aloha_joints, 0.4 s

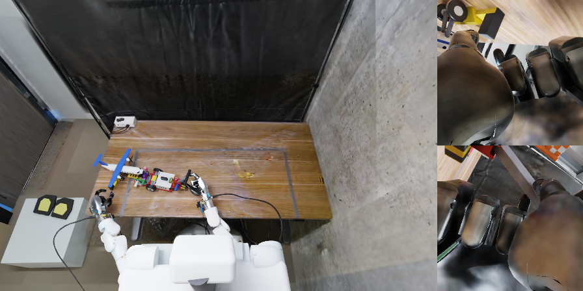R joints -64 -1 -29 -76 -16 34 -23, 471 135 149, 31 94 12, -95 30 6, 11, tips -24 -151 235, -24 -171 237, -7 -144 142, 13 -146 138, 32 -150 128. L joints 79 3 -36 -102 30 4 0, 431 591 67, 80 -18 -57, 22 98 0, 29, tips -33 150 231, -34 188 233, -12 152 144, 5 158 133, 24 162 123. Camera -106 -29 1373, 55 -2 -83, -2 -100 2
[1.384, 0.055, -0.635, -1.785, 0.515, 0.077, 0.001, 0.31, -0.033, 0.150, 0.231, -0.034, 0.188, 0.233, -0.012, 0.152, 0.144, 0.005, 0.158, 0.133, 0.024, 0.162, 0.123, -1.111, -0.024, -0.514, -1.323, -0.279, 0.595, -0.402, 0.12, -0.024, -0.151, 0.235, -0.024, -0.171, 0.237, -0.007, -0.144, 0.142, 0.013, -0.146, 0.138, 0.032, -0.150, 0.128]

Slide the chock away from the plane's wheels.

[1.377, 0.039, -0.612, -1.777, 0.531, 0.080, 0.023, 0.30, -0.033, 0.150, 0.231, -0.034, 0.188, 0.233, -0.012, 0.152, 0.144, 0.005, 0.158, 0.133, 0.024, 0.162, 0.123, -1.111, -0.024, -0.514, -1.323, -0.279, 0.595, -0.402, 0.00, -0.024, -0.150, 0.235, -0.024, -0.171, 0.237, -0.007, -0.144, 0.142, 0.013, -0.146, 0.138, 0.032, -0.150, 0.128]
